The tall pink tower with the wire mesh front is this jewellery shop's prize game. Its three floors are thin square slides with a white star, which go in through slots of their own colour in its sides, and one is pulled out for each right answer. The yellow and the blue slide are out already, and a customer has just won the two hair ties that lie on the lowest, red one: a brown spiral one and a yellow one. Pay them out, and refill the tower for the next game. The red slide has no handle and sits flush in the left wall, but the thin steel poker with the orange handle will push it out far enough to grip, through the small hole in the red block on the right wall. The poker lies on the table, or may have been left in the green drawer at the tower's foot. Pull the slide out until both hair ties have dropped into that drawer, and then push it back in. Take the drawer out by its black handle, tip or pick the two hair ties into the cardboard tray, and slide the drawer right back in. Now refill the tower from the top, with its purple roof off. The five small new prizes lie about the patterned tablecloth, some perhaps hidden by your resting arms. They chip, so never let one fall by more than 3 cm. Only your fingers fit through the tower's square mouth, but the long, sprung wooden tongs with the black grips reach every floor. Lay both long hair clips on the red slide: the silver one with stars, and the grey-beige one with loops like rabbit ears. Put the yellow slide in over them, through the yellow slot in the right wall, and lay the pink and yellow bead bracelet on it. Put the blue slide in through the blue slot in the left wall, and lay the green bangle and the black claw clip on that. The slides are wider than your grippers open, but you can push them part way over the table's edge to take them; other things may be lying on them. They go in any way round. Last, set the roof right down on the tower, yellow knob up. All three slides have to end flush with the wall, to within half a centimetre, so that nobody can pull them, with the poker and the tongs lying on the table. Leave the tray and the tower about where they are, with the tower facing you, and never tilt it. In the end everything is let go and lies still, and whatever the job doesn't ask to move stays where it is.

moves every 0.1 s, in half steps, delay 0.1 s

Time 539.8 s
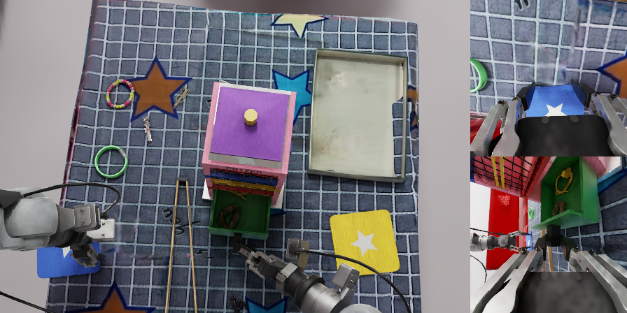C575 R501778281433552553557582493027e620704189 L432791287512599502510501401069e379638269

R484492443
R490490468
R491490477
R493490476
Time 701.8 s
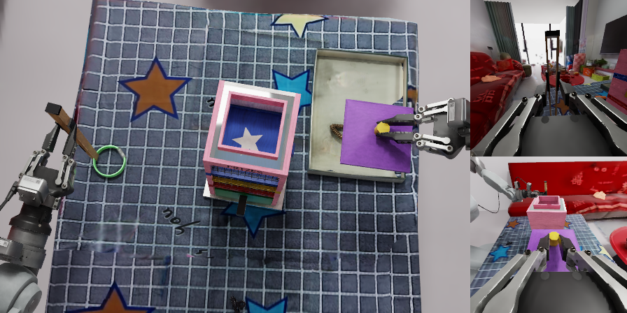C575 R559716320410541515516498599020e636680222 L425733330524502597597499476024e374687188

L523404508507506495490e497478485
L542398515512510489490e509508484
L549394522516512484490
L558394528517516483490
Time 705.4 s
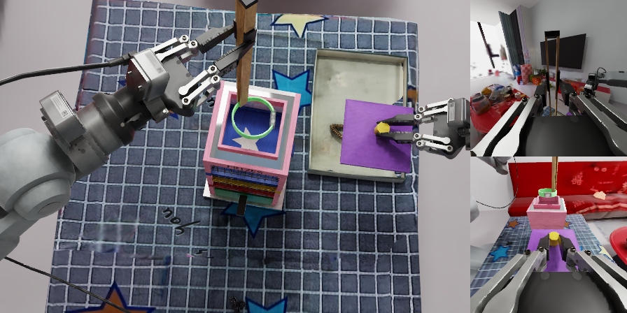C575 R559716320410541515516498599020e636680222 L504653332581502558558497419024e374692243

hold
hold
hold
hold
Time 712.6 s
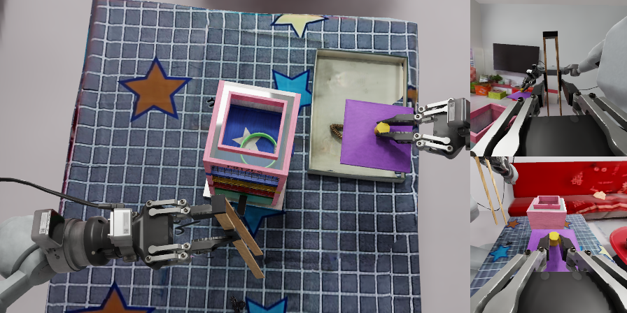C575 R559716320410541515516498599020e636680222 L501685278598484508506484402033e365678210

L510562462498512511500
L507540478498506508500
L506538474502504506500
L507550461506504508500
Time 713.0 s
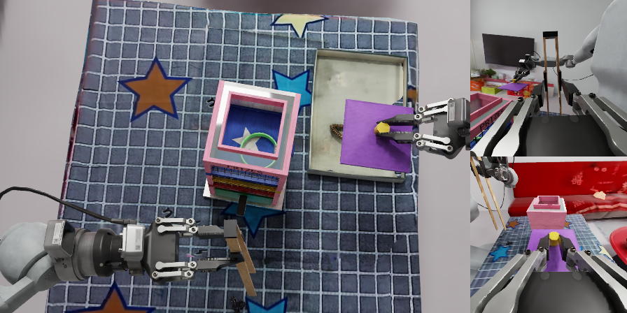C575 R559716320410541515516498599020e636680222 L503696270600492501500485401033e366679209

L508556455504504509500
L505536472502504506500
L506532469505502504500
L507544461511500505500
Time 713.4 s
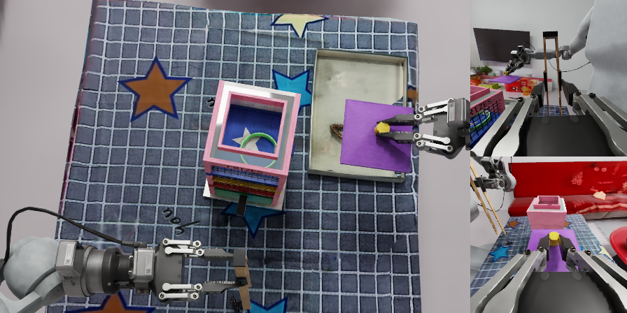C575 R559716320410541515516498599020e636680222 L504705263600498499499490401033e366679207

L506544457509498506500
L506532467505498504500
L503528476504500502500e507510483
L501528487
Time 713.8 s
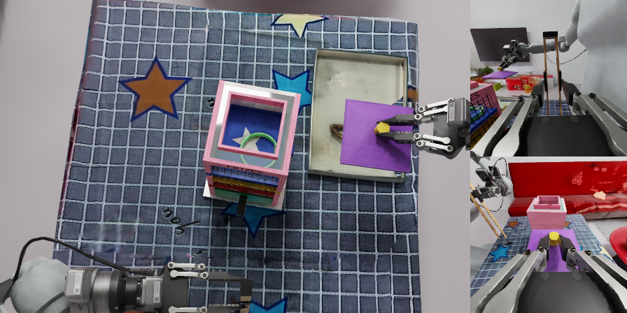C575 R559716320410541515516498599020e636680222 L505713256600501500500495400033e366680204

L500526493
L501522494
L499518496501500502500
L498516497
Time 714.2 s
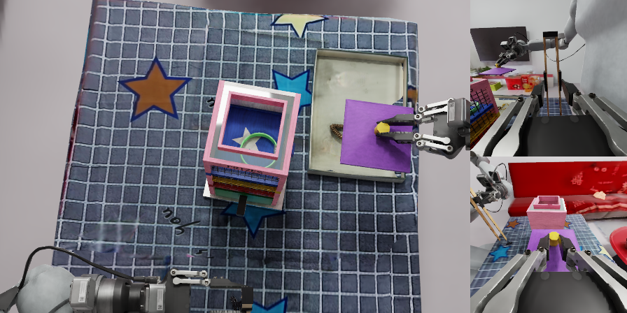C575 R559716320410541515516498599020e636680222 L506717255600501500500495400033e368683202

L501514497
L501514497502500499500
L499514496
L499510498
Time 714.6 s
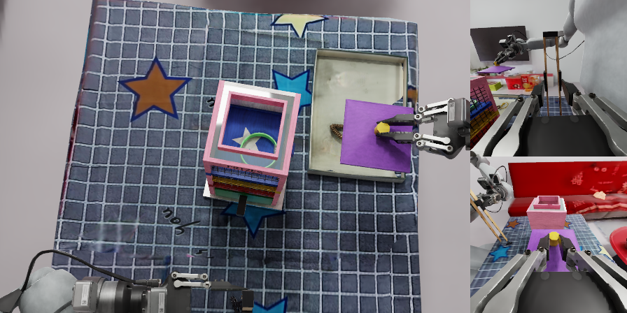C575 R559716320410541515516498599020e636680222 L506720254600502500500497400033e369684201

hold
hold
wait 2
L498520501503500501500
L498538501
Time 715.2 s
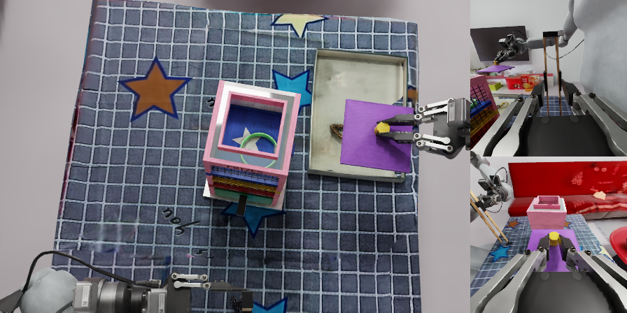C575 R559716320410541515516498599020e636680222 L506722253600501500500498400033e370686200

L498532501501500502500
L498526501503500501500
L498524501
L498526501
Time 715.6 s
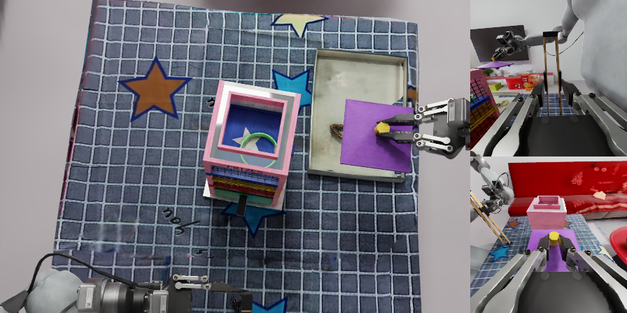C575 R559716320410541515516498599020e636680222 L505727253600502499499499400033e371689199

L498520501503500501500
L498516501e513518484
L498510501e512514482
L499512503
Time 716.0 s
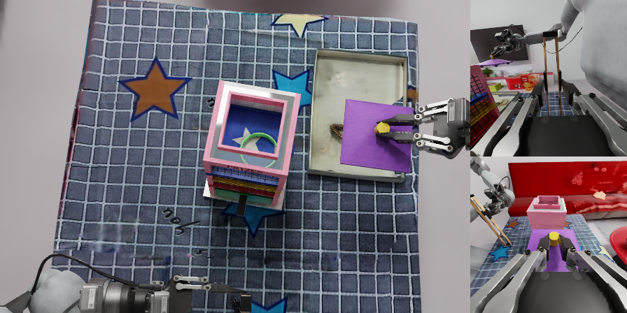C575 R559716320410541515516498599020e636680222 L505731253600502499499501400033e374693197

L498514501
L500516500
L500510500
hold
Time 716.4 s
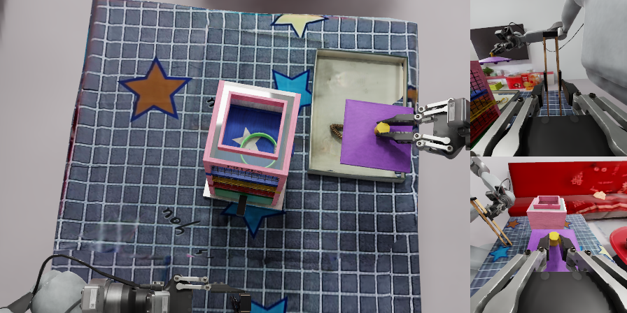C575 R559716320410541515516498599020e636680222 L505734253600502500500501400033e375695195

Le504504492
Le504504492
hold
hold
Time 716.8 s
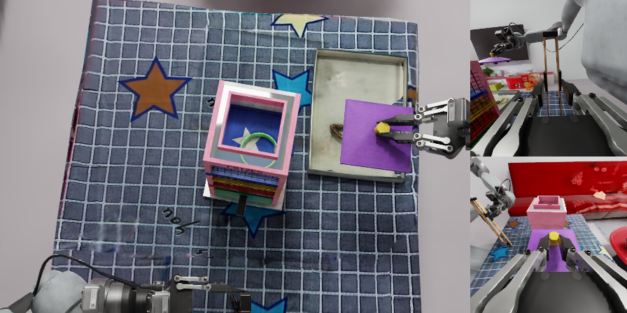C575 R559716320410541515516498599020e636680222 L505733253600502499499501400033e376695195

hold
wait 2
L500500500500500500467
L500500500500500500467
L500500500500500500474
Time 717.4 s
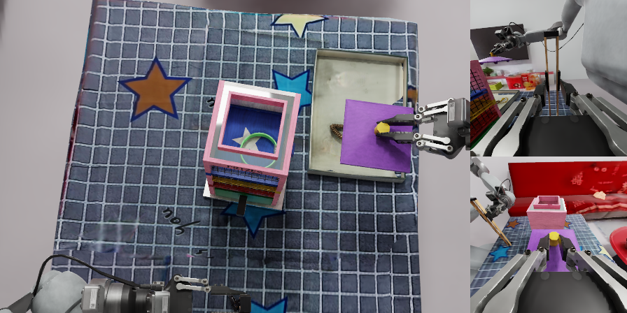C575 R559716320410541515516498599020e636680222 L505734253600502499499501400027e376695195

L500500500500500500474
L500500500500500500474
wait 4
L499466503
L499432503
L500406514498504501490
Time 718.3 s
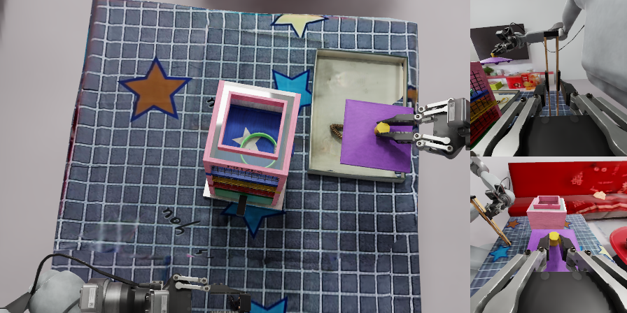C575 R559716320410541515516498599020e636680222 L505730254600502500500500400027e374693196

L501400526497506502490
L499396544498508504490
L499398552496510505490
L497398556498510504490
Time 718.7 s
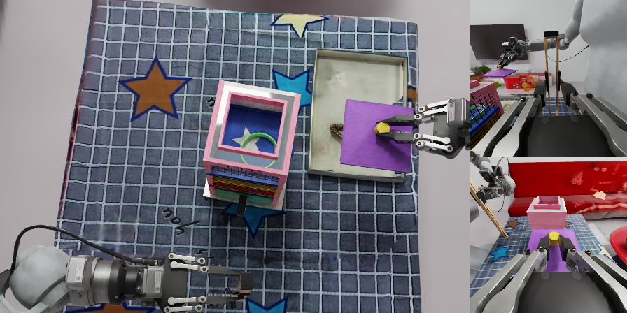C575 R559716320410541515516498599020e636680222 L505708262600505495495493400027e368684205

L497398558498508504490
L498400560496508505490
L496400561496508505490
L495402567496504505490
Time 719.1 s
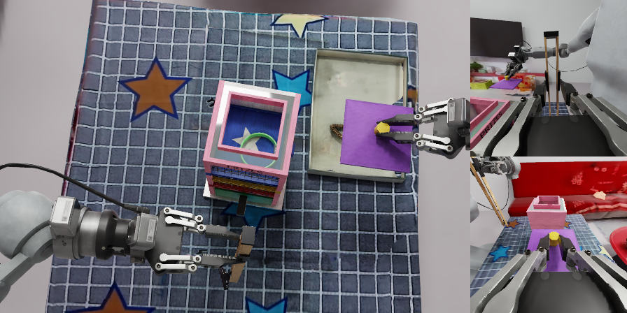C575 R559716320410541515516498599020e636680222 L504691273599507489490487401027e367685216

L496404571495502503490
L497406573494500502490
L498408577492498503490
L499412583494498502490
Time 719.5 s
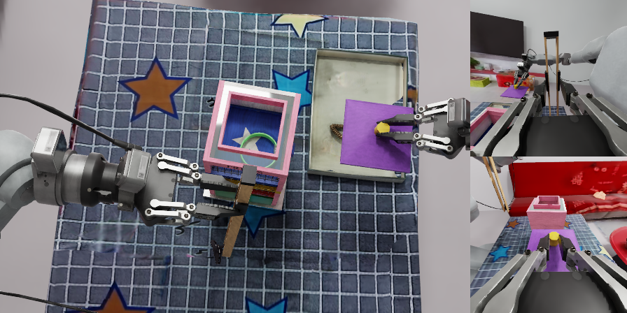C575 R559716320410541515516498599020e636680222 L503672286599509487489479403027e370690231

L500414588497498499490e519486597
L506424593504500495490e522476599
L509436596509502496490
L513452589513506494490
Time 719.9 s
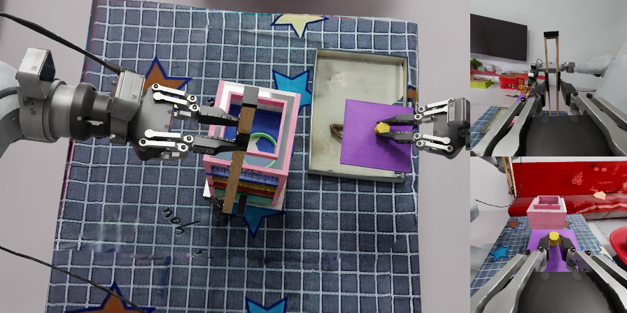C575 R559716320410541515516498599020e636680222 L504655306599508486488479403027e377690252

L514466573516506491490
L514478559513504491490e518472553
L510482546510504493490e509462540
L503494529507502500490
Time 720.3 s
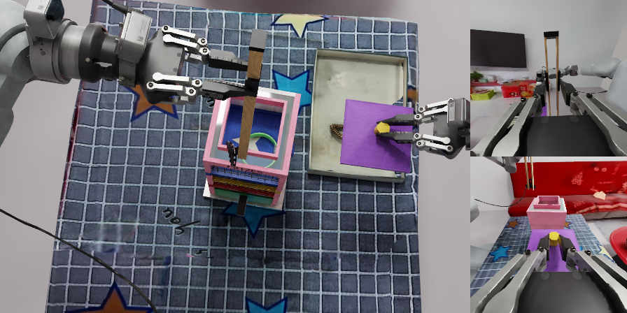C575 R559716320410541515516498599020e636680222 L507650317598504483483489402027e383689264

L503502522506502498490
L505508521507502495490
L505510521505502497490e505488514
L504508517e501482512
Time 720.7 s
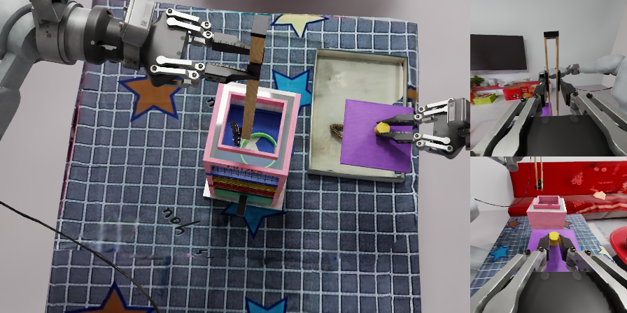C575 R559716320410541515516498599020e636680222 L508651322598502481481495402027e385687268

L503508515504502499490
L502506513
L503506515503500498490
L503506515505500497490
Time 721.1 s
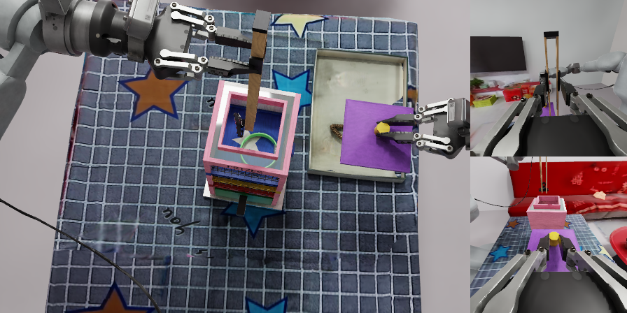C575 R559716320410541515516498599020e636680222 L509652324598502480480497402027e386686270

L503504508
hold
Le497490502
Le497490502
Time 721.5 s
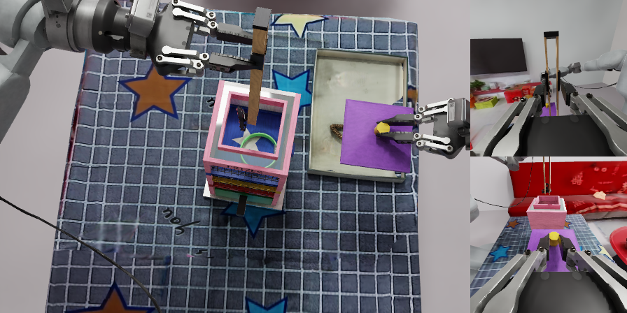C575 R559716320410541515516498599020e636680222 L509653325598501479479498402027e387686271

hold
hold
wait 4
L497522499500496500490
L494544499500492500490
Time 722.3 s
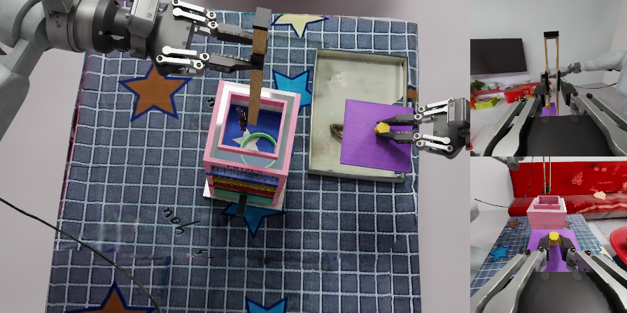C575 R559716320410541515516498599020e636680222 L509654326598501481481499402027e386686270

L496566498
L499574496
L502548496
L499548498
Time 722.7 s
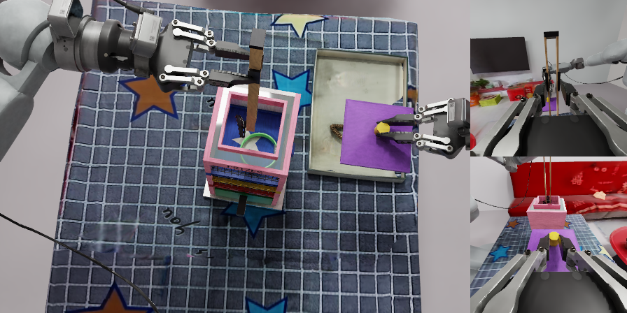C575 R559716320410541515516498599020e636680222 L508666325599502483483499401027e384689266

L496558501
L497550499
L482534503
L472528505
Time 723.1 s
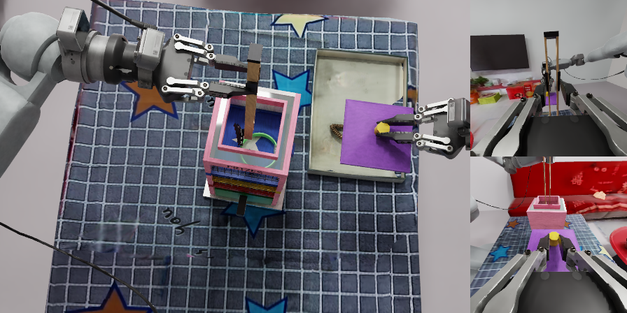C575 R559716320410541515516498599020e636680222 L507673325599501483483499401027e384691264

L468532510
L482520505
L491520501
L497522499
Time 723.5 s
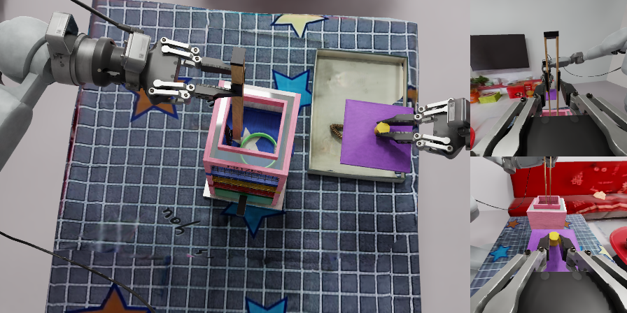C575 R559716320410541515516498599020e636680222 L503678326599501483483499401027e383691262

L499526498
L499520498
L501518497
L502512499
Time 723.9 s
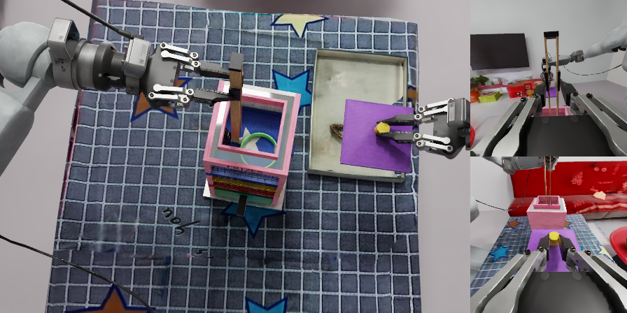C575 R559716320410541515516498599020e636680222 L502682326599502483483499401027e383692261

L502514499
L501516497
L501514497
L501508497
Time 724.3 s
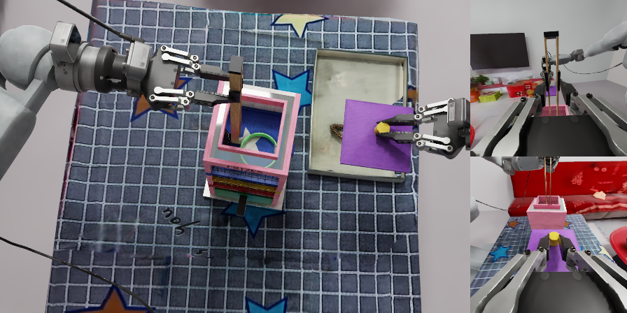C575 R559716320410541515516498599020e636680222 L502684327599502483484499401027e383692261

Le497492502
Le497492502
hold
hold
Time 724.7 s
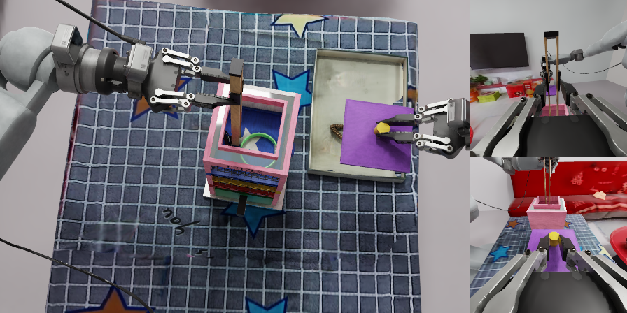C575 R559716320410541515516498599020e636680222 L502685326599501483483499401027e383692261

hold
L501500502500500500514
L501500502500500500505
hold
hold
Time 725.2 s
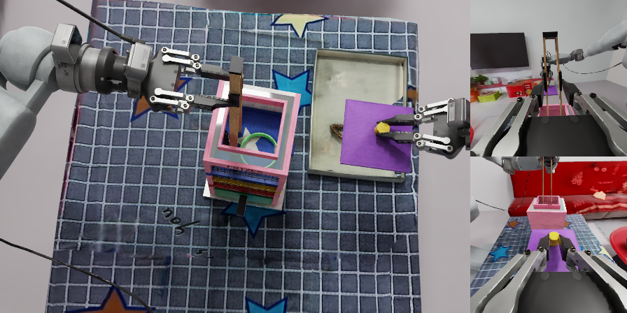C575 R559716320410541515516498599020e636680222 L502685326599502483483499401034e383692261

hold
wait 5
L500476500
L500452500
L503430498
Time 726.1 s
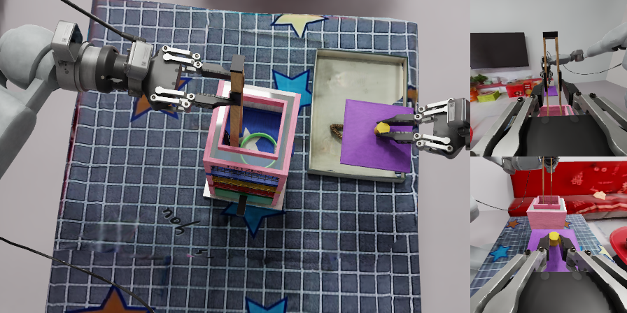C575 R559716320410541515516498599020e636680222 L503680326599501483483498401033e383691262

L509424496
L511408495
L507396495
L503388498
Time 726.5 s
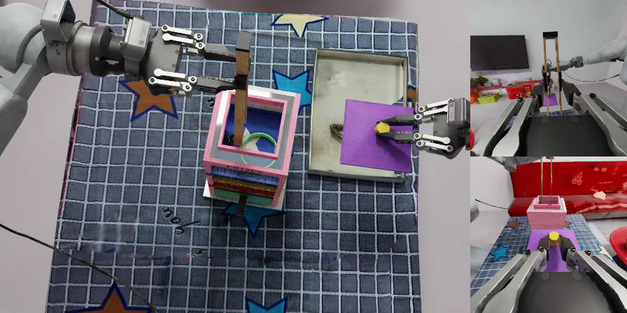C575 R559716320410541515516498599020e636680222 L504666326599501483483497401033e382687265

L501388497
L501432497
L501476497
hold
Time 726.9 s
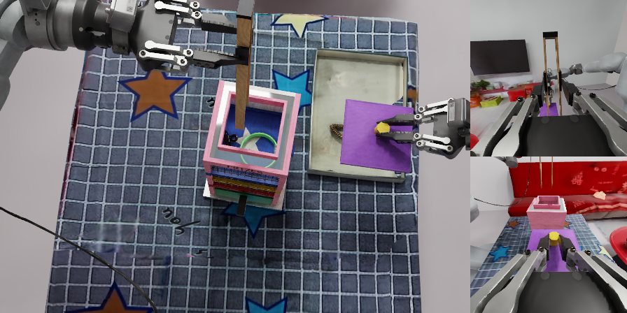C575 R559716320410541515516498599020e636680222 L505649326599501483483499401033e383682268

hold
hold
R474486501 L479518498507498510467
R449470504 L457536494512498521467
R435458501 L445536494515498521477
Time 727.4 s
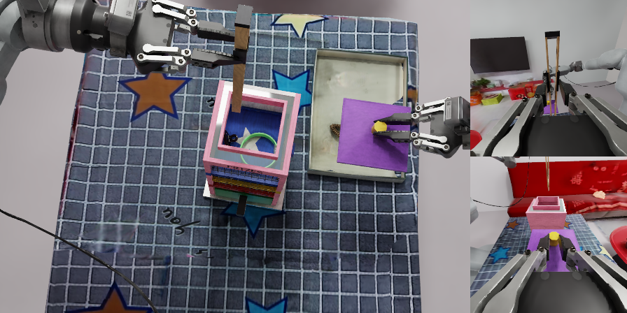C575 R557715320410541515516499599020e636680222 L502652326598507484484501401023e381681267

R432460501503500501490 L447536493515498521478
R431460502e499496513 L448540492515498521478
R432460501 L448538492515498521490
R432466501 L451542493513498522490
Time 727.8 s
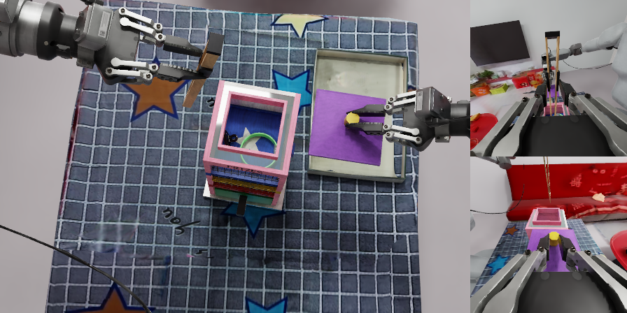C575 R544707321410541516517498598020e635680224 L491660324596524487484509402023e375675261

R430468500 L450544491513498522490
R430470500500500500490 L450544491515500521490
R430472500 L451548493515500521490
R428476499 L453552491512498521490e478468464
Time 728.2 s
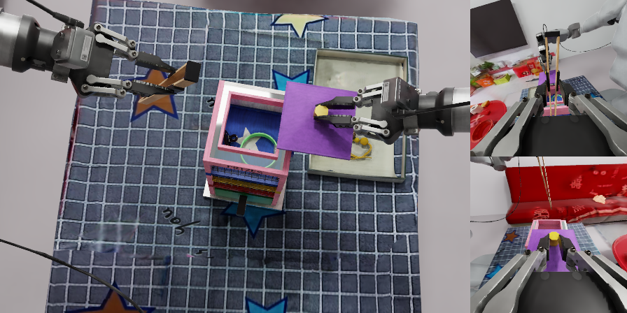C575 R529701322411541517518499598020e633684230 L480671323590543492483517403023e370670254

R428478499 L453554489510498522490e479468463
R430484500 L459558490512500524490
R431490502 L465560488510500522490
R432494501501500502490 L466562490509500520490
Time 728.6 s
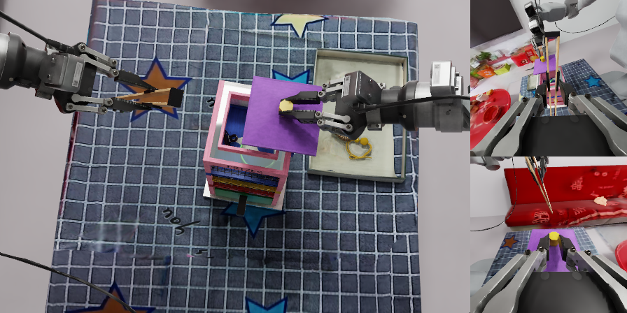C575 R517698323410541517518499598020e630688236 L472681321583556496481522404023e367666248

R456494499e495496521 L477540492506500513490
R475514495e503488508 L487544492502500510490
R486532500 L485562493503500515490
R482542498 L485574489503500518490
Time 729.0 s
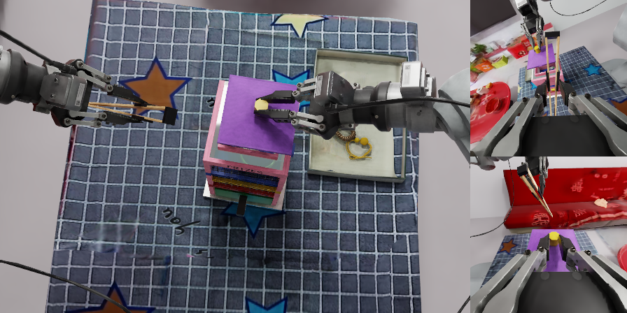C575 R508700323410541518518498598020e628689240 L467693320575566500479524405023e366665244

R484528499 L490546490502500510490
R494514499 L495548489502504510490
Re507484500 L493564493504506517490e501494504
Re508480502 L496574488503506518490e503494508
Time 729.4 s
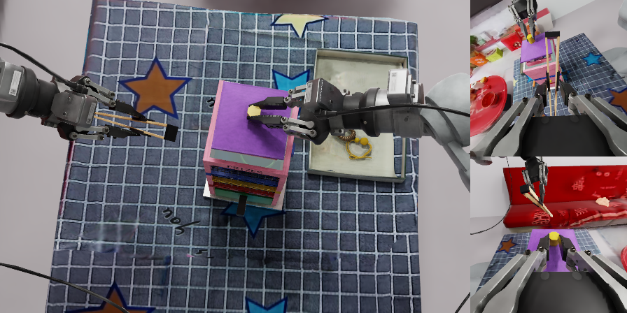C575 R506703323410540517518499598020e628690240 L466705319568573500475524406023e365664243

R502502503 L499544491502504510490
L500544490504506512490
L498562494504510517490
L501572487503512518490
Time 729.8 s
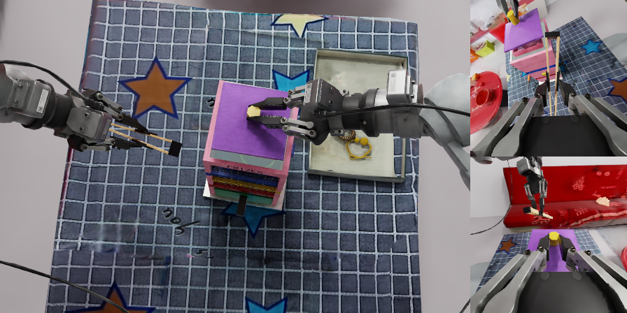C575 R506704323410541517518499598020e628688240 L465715318561579501470524408023e366664245

L500546490501506512490
Re506484501 L500546490502508513490
Re507482500 L498562494505510518490
L504572488504512519490
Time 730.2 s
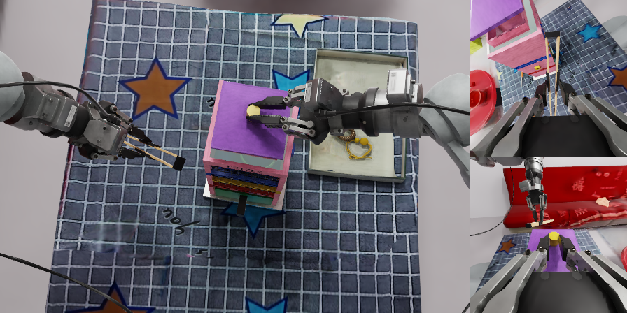C575 R506703323410540517518499598020e629687241 L465729317550587499460522411023e368667249

L503546491501508512490
L503546491501508512490
L498562494503512518490e512502528
L503574486502514520490e517504535
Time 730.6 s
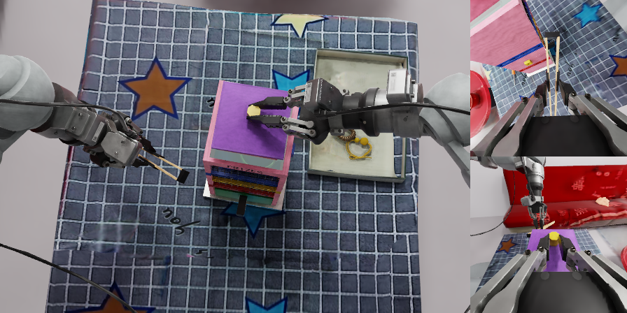C575 R506703323410541517518499598020e629686241 L465740315540592498452519414023e370669253

L500546493504508512490
Re506486501 L502544492504508512490
Re506484501 L499562496504512519490
L505574487502516520490
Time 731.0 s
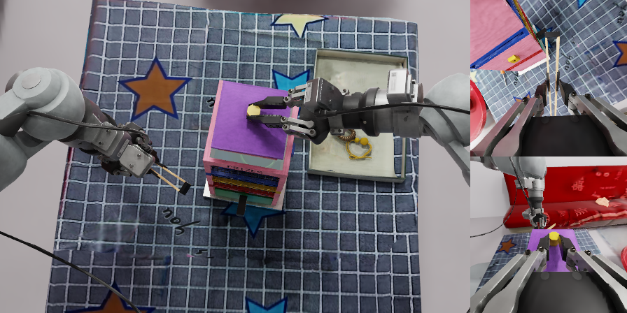C575 R506703323410540517518499598020e630685241 L465750315530596499445516418023e372670258

L500546490501508512490
L500546490501508512490e515498526
L498560497503512518490e523502537
L500572490503514522490
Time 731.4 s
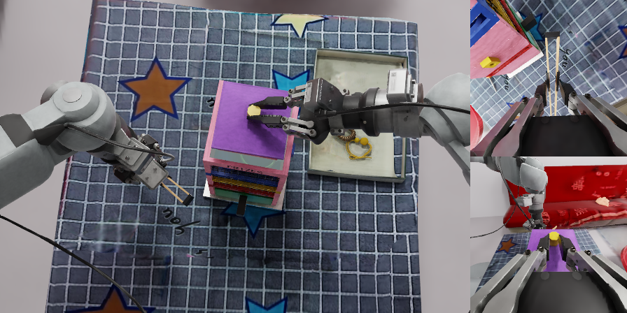C575 R506703323410541517518499598020e630684241 L466762314519598499437512423023e377673264

L498544494502508513490
L499546488501508512490
L495558496503510515490
Re504488499 L501564487500510514490
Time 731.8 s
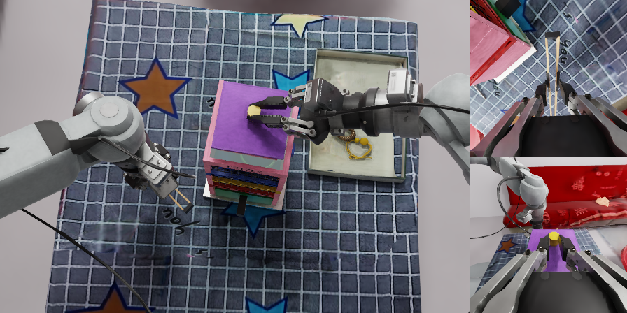C575 R506703323410541517518499598020e630683241 L466774313506600502429505429023e383676271

Re506486501 L500544493501506512490e524500527
L499536496499502506490e516494520
L496530501501502504490
L493530500
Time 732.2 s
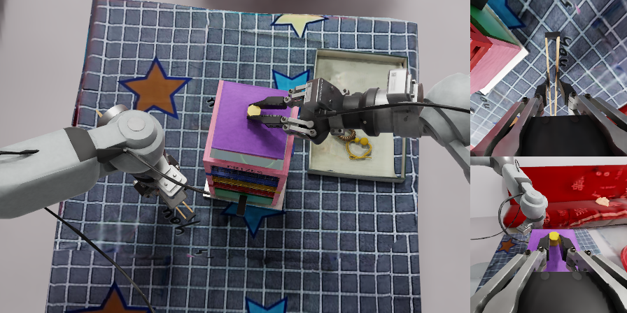C575 R506703323410541517518499598020e631682241 L466782312501600502427502431023e387678275

L499526498
L496522498
L499516498
L499516498
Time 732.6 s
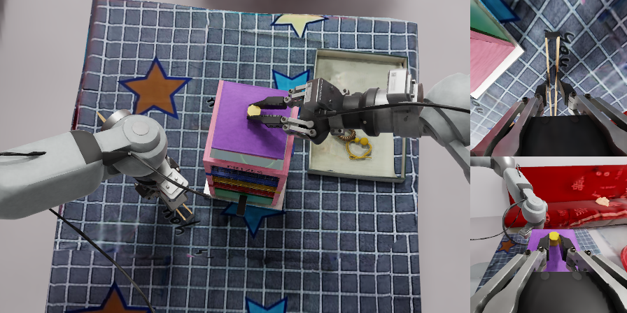C575 R506703323410541517518499598020e631682241 L466786312500600502427502431023e388679276

L499516498
L499516498e506498508
L499512498e506496508
Re503490501 L497504502
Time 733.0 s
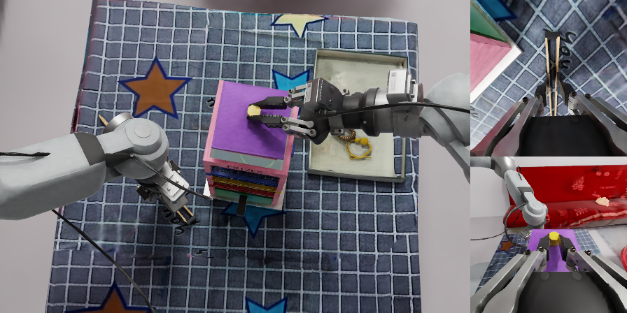C575 R506703323410541517518499598020e631682241 L466789312500600502427502432023e389680276

Re503490501
hold
hold
hold
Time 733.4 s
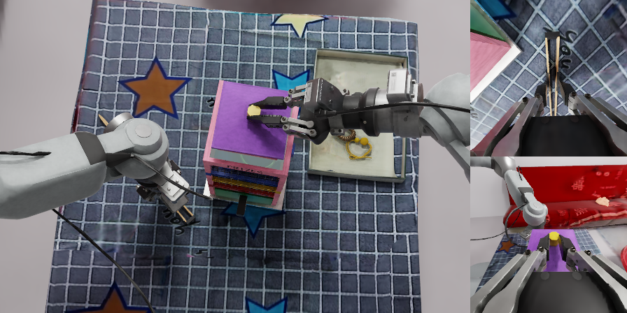C575 R506703323410541517518499598020e631681241 L466789312500600502427501432023e389679277

R498506501
R496512501502502499490
R496512501
R495512493
R497514495
